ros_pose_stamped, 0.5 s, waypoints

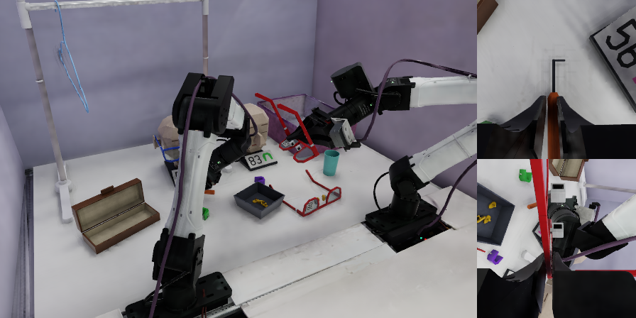R 167 -57 227, 16 87 -46, 25 42 87, 4. L 346 147 39, 45 66 -61, 81 -58 -3, 12. Camera -466 417 610, 78 -39 -49, -45 -89 1
right_pose: {position: {x: 0.1673, y: -0.0574, z: 0.2274}, orientation: {x: 0.151, y: 0.842, z: 0.518, w: 0.002}}
right_gripper: {position: 0.0042}
left_pose: {position: {x: 0.3464, y: 0.1472, z: 0.0390}, orientation: {x: -0.799, y: -0.405, z: -0.389, w: 0.214}}
left_gripper: {position: 0.0125}

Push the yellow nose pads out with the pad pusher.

right_gripper: {position: 0.0000}
left_pose: {position: {x: 0.3543, y: 0.1498, z: 0.0200}, orientation: {x: -0.786, y: -0.394, z: -0.422, w: 0.223}}
left_gripper: {position: 0.0000}
